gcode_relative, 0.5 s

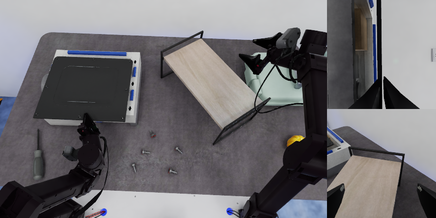R 507 -291 307, 62 70 -35, 74 -67 -3, 88. L 319 269 164, 95 32 -2, 2 -1 100, 3. Camera -6 6 861, 45 -1 -89, 0 -100 1

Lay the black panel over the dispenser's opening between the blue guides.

T2 G91 G1 X3.5 Y1.0 Z-7.0 A-0.1 B-0.4 C0.2 S0.0
